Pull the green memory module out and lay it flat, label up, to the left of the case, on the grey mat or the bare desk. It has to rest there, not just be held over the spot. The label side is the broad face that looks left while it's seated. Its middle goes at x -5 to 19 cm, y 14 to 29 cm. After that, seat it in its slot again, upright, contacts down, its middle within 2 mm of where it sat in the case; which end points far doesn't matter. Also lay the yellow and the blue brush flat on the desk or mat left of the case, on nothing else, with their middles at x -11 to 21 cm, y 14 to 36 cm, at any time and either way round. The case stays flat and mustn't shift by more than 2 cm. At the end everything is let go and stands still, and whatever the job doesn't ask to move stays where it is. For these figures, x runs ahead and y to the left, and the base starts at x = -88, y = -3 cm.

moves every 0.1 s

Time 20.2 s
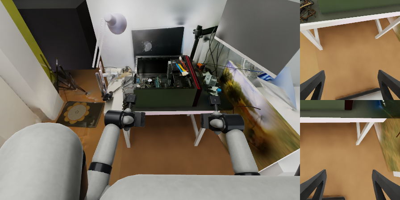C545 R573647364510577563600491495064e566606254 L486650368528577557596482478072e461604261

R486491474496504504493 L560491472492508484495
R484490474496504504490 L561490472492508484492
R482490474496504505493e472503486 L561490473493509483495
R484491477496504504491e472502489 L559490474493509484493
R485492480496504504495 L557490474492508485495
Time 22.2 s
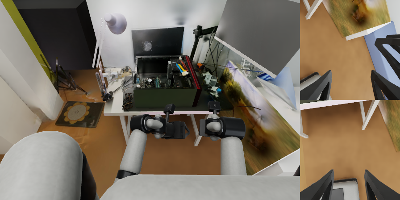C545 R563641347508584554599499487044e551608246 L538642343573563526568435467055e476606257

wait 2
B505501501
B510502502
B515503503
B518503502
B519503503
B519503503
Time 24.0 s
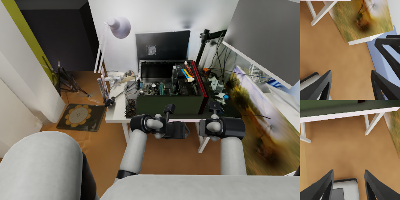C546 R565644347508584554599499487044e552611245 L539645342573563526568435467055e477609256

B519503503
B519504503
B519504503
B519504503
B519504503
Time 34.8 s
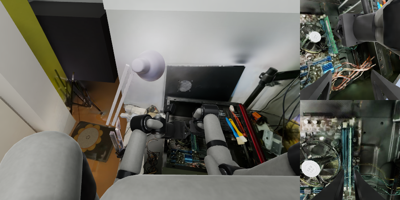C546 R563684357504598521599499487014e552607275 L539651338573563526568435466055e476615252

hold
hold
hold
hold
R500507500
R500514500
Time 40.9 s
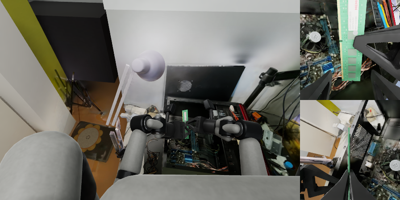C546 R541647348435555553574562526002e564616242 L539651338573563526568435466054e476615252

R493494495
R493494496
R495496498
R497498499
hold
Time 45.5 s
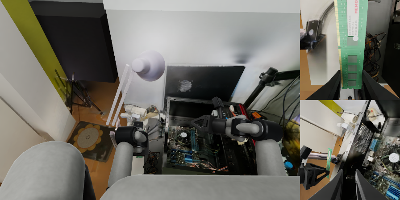C546 R546638343435555552573563526018e571615239 L487676325507598520600495494029e474617243

R499498501 L487536481483497506490
L492532489485498504490
Re511496499 L492528497488499503490
Re513495499 L496525503494500501490
L496522509e508497515
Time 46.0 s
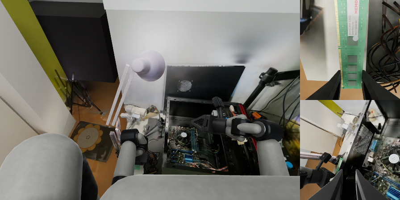C546 R546638343435554553573563526018e573614239 L483693320500600499600500496029e477616251

L497516509e511497510
L503510507
L502503506
Re508496500 L498499504
Re508497500 L498499503
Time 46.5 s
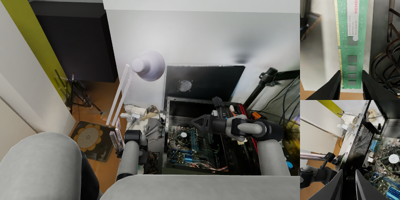C546 R546638343435554553573563526018e574614239 L483698321501600499600499496029e479615254

L499499503
L498498503
L499498503
L499499502
hold
hold
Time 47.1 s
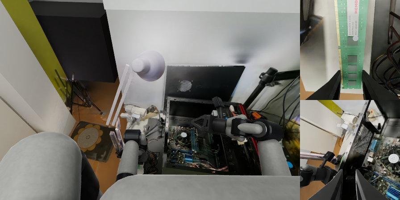C546 R546638343435554553573563526018e575614239 L483697322501600500600499496029e479615254

hold
hold
L500505503499499500490
L500510506
L500510506
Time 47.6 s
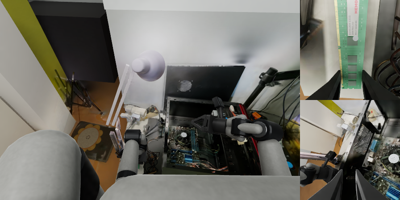C546 R546638343435554553573563526018e575614239 L483700323500600499600500497029e480615256

L500507505
L500506504
L500506503500499501490
L501505503
L500503502
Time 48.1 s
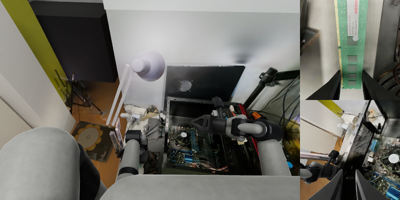C546 R546638343435554553573563526018e575614239 L483704325501600499600499498029e480614260

L499503502
L498504502
L499503500500500500525
L499500500500500500525
L499500499500500501517
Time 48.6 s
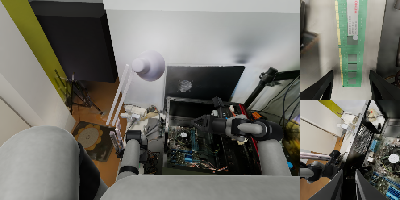C546 R546638343435554553573563526018e575614239 L483705326500600500600500498050e480613261

hold
hold
L499500498
hold
hold
hold
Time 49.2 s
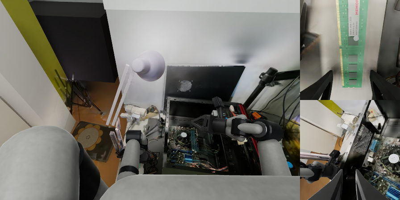C546 R546638343435554553573563526018e575614239 L483705326500600500600500498052e481614261

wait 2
L500493499
L499488498
L500487497
L501491494
L502496493
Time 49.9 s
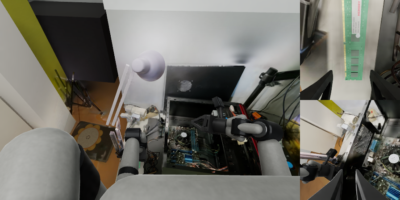C546 R546638343435554553573563526018e575614239 L482701327499600501600501499052e481614259

L502498495
L503499496
L502499497
L502499497
L503499497
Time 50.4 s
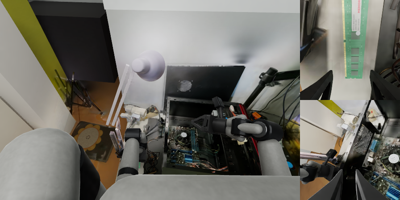C546 R546638343435554553573563526018e575614239 L482701326499600500600501499052e480614259

L502499498
hold
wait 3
L501503500
L501507500
L501507502
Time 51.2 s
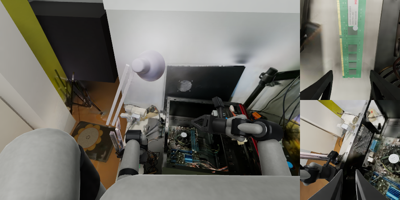C546 R546638343435554553573563526018e575614239 L483702324500600499600500498052e480614259

L500506504501500500494
L499504507502500500494
L499504506
L499504505
L499503505
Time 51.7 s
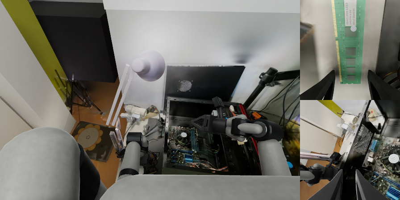C546 R546638343435554553573563526018e575614239 L483706323500600498600500497045e480614260

L499500506
L499500506
L498500506
L499500506
L498500506
L498500506
L499500506
L498500506
L498500506
L499500506
L499500506
L498500506
L498500506
L498500506502499499472
L498500506502499500472
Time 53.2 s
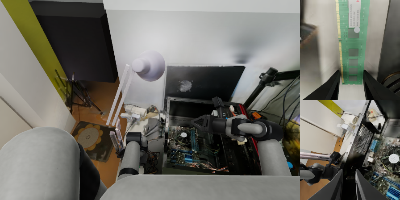C546 R546638343435554553573563526018e575614239 L482706324499600498600501498031e480614260

L501500505501500499486
L502500504501500499489
L501500504501500499489
L501500504501499499489
L501500504
L501500503
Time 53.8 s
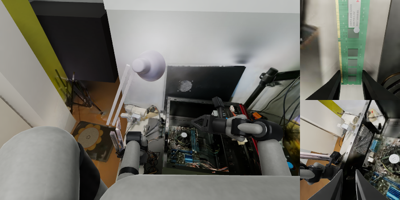C546 R546638343435554553573563526018e575614239 L483706324499600498600501498029e480614260

L501500503
L501500503
L500500504
L501500504
L501500503
L501500503
L501500503
L501500503
L501500504
L501500504
L501500503
L501491503
L501483503
L501469503504501499490
L503464499506501499490
L504455495510501498490
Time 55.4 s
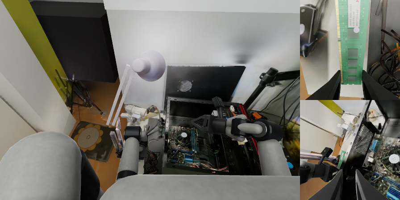C546 R546638343435554553573563526018e575614239 L484691328502600508600498497029e480615253

L506448494514502498490
L511447500514504495490
L515452503513505491490
L521458511511505488490
L525463517509506486490
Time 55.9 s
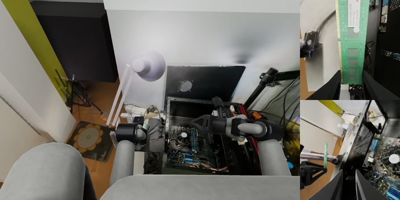C546 R546638343435554553573563526018e575614239 L492667331518593531598484489029e476617241

L529468517508507485490
L528465521509506485490
L536471518507507484490
L542476515505507483490
L549483510503507483490
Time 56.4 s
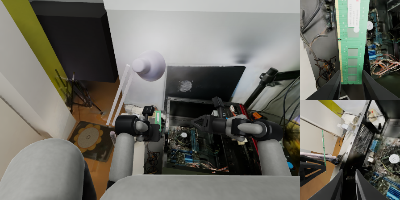C546 R546638343435554553573563526018e575614239 L511654337547581535588459475029e476616245

L552490506501507483490
L550494502499506484490
L545495503499505486490
L537494503500505488490e502498510
L530494503500504490490e498498510
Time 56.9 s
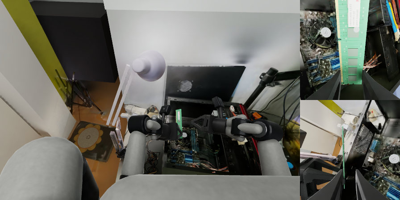C546 R546638343435554553573563526018e575614239 L534652337570566527571437468029e480616249

L518497504500502495490
L513498502500502497490
L507497503
L504495504
L502496503
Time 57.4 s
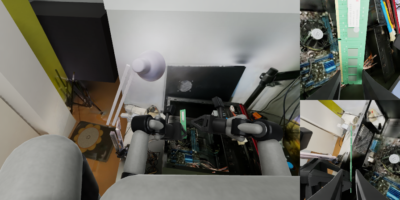C546 R546638343435554553573563526018e575614239 L538652337572564525569435467029e480616250

L502496503
L502496503
L501497502
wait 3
R495504504
R490509508
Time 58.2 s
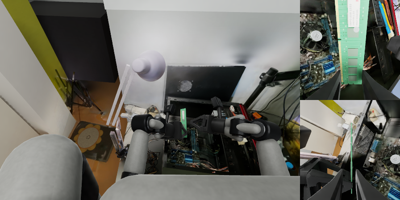C546 R544640344434554552573563526018e575614239 L538652338573564525568435466029e480616251

R493507507
R495505506
R494505507
R493505507e504498506
R496504507e505498505
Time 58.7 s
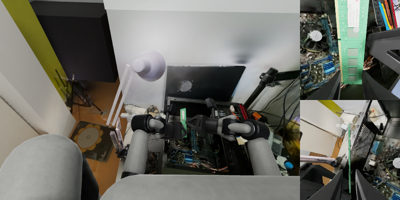C546 R541643347435554553573563526018e575614241 L538652338573563525568435466029e480616251

R495502505
R496504504
R496504504
R496503505
R498502504
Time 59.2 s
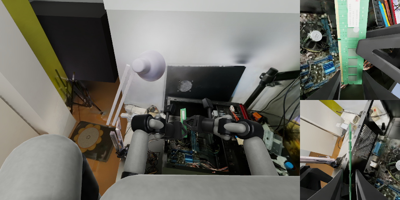C546 R539645348434555552573563526018e576613242 L538652338573563525568435466029e480616251

R500500503
R500499502
R500499502
hold
hold
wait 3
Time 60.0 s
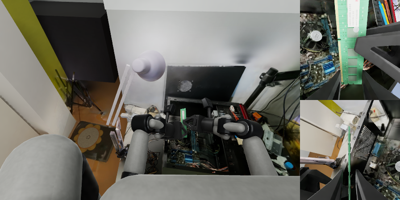C546 R539645349435555552573563526018e575613243 L538652338573563525568435466029e480616251

R500500500499500499481
R500499500499500499481
R499499499500500500493
hold
hold
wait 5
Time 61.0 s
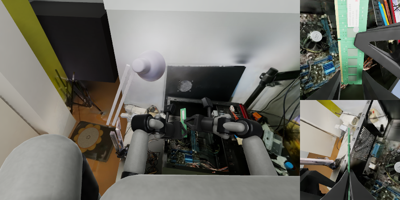C546 R539645349435555553574562526001e575613243 L538651338573563525568435466029e480616251

L500500500500500500523
L500500500500500500523
L500500500500500500516
hold
hold
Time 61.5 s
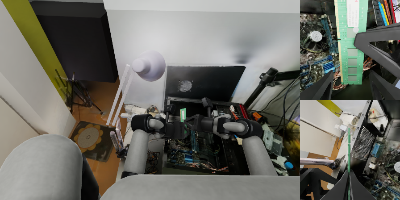C546 R539645349435555553574562526002e576613243 L538651338573563525568435466050e480616251

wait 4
R507506502 L494494498
R514511505 L487488496
R524519509499501497498 L473489495500498504500
R531522513498502494498 L463497495500496509500
R527517513496505489498 L455506497500494514500
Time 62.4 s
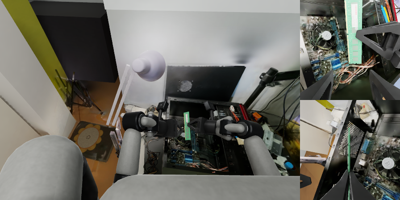C546 R546654351439560551577560522002e578612246 L528647338568567530573440467050e477616249

R521512510494506485498 L452510500501493517500
R515511507492506484498 L450514499501492519500
R511510507492506485498 L451515497500492518500
R511513505491506485498 L454521492497492518500e487500492
R512513505491506485498 L457525488495493519500e490500492
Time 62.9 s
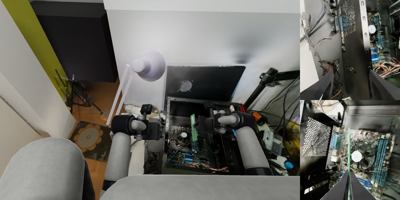C546 R555661353465582546593537505002e573612253 L504654338540583538592466478050e473616245

R512511506492506485498 L465530482492494517500
R512511506492506485498 L468534478490493516500
R511512505491506485498 L469538472489493516500
R511512505491506485498 L469537470490494515500
R508521506491505487498e474495524 L469535461492495512500
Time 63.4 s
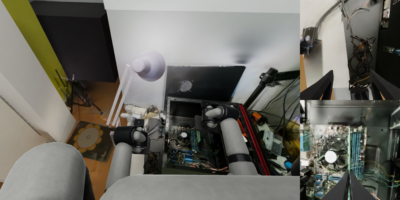C546 R563669355495594534599509490002e564611263 L489671327513595528599489491050e473617238

R506531505490504490498e475492526 L469533455494496510500
R500534503491502495498 L470530448497498507500
R501532505494502498498 L471525446499499505500e493491448
R504522508497502499498 L474523445e495487448
R503516508 L478523445
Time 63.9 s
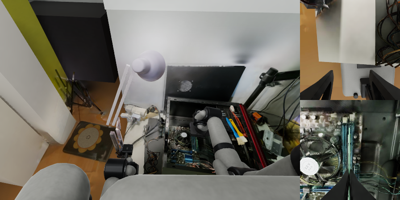C546 R563686355503598520599499487002e558607274 L475685303504597526600498495050e470613217

R502510507e489495509 L480519453500500501500
R503507504e487497505 L482516458
R498506503 L488512467500500501500
R497508502 L489510472
R502505501 L493506481
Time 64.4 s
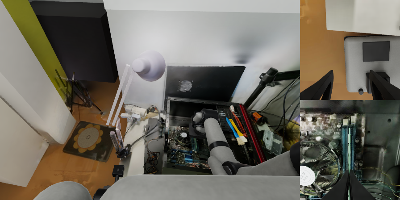C546 R563691355503598520599500487002e555606276 L467693286502596526600499495050e467607203

R503500503 L494504486e487493493
R503498505 L497502494
R502498505e495498503 L495501497
R502498504e495498502 L496499499
R500499503 L497499500
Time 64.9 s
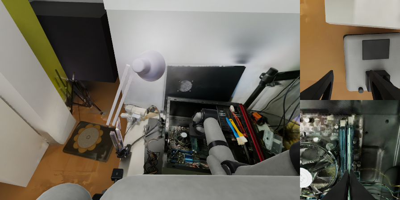C546 R564691356504598520599499487002e554606277 L467693283503597526600498495050e463605201

L497499500
R502499501 L498499499
R502499500
hold
hold
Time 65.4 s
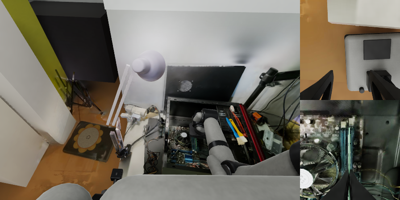C546 R564691356503598521599500486002e554606277 L466693283502597526600499495050e463605201

hold
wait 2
R500501500
R501503500
R500505500
R500507498
